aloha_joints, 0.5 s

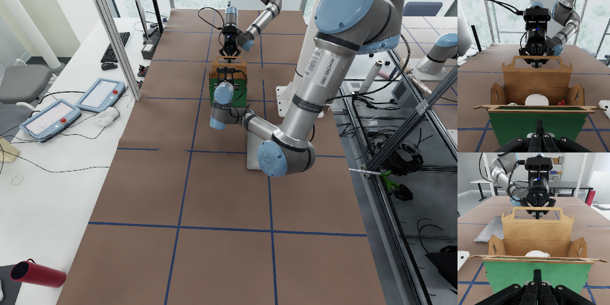R joints 39 -67 89 -6 126 10, 421 -97 196, 2 85 -53, 100 -2 0, 0. L joints -39 -116 -84 -179 -128 -11, 425 93 197, -2 -85 -53, -100 2 0, 0. Camera 378 1109 1013, 2 -58 -82, -100 -4 -1
[-0.685, -2.025, -1.461, -3.122, -2.233, -0.198, 0.00, 0.675, -1.169, 1.549, -0.102, 2.204, 0.175, 0.00]

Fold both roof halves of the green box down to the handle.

[-0.657, -2.079, -1.447, -3.074, -2.207, -0.187, 0.00, 0.655, -1.133, 1.538, -0.132, 2.185, 0.168, 0.00]
